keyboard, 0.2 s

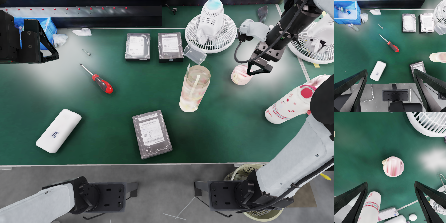R 295 414 354, -6 99 9, 52 -5 85, 98. L -273 242 221, 0 90 44, 100 -1 2, 98. Camera 537, 1 92 38, 100 -1 0

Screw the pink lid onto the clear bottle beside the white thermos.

R> d2 f20 w15 k2 q7 l2
